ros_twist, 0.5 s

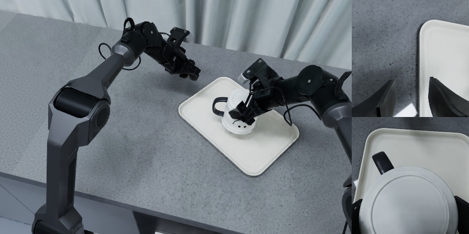R 404 -44 111, 27 55 -79, 89 -46 -1, 86. L 503 121 75, 35 -49 -80, -48 -82 30, 34. Camera -114 -4 720, 57 16 -81, 27 -96 0

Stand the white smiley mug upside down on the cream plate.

right_twist: {linear: {x: 0.002, y: -0.001, z: -0.001}, angular: {x: -0.01, y: 0.00, z: 0.01}}
right_gripper: {position: 0.045}
left_twist: {linear: {x: 0.000, y: 0.000, z: -0.001}, angular: {x: 0.00, y: 0.00, z: -0.02}}
left_gripper: {position: 0.034}
